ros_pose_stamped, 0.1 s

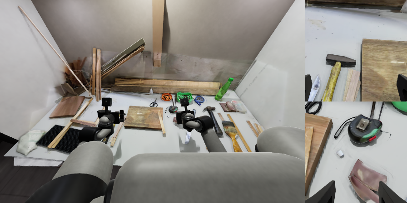R 464 -114 135, 72 11 -68, 15 -99 0, 43. L 448 285 191, 87 -1 -49, 0 -100 0, 89. Base. Camera 65 62 672, 70 0 -72, 0 -100 0
right_pose: {position: {x: 0.4642, y: -0.1139, z: 0.1349}, orientation: {x: -0.915, y: -0.069, z: -0.397, w: 0.028}}
right_gripper: {position: 0.0428}
left_pose: {position: {x: 0.4476, y: 0.2854, z: 0.1913}, orientation: {x: 0.864, y: 0.000, z: 0.503, w: 0.003}}
left_gripper: {position: 0.0888}
base: {forward: 0.0000, left: 0.0000, turn_left: 0.000}

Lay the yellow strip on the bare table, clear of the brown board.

right_pose: {position: {x: 0.4703, y: -0.0718, z: 0.1186}, orientation: {x: -0.926, y: -0.088, z: -0.366, w: 0.035}}
right_gripper: {position: 0.0436}
left_pose: {position: {x: 0.4476, y: 0.2853, z: 0.1911}, orientation: {x: 0.864, y: -0.001, z: 0.503, w: 0.003}}
base: {forward: 0.0000, left: 0.0002, turn_left: 0.001}
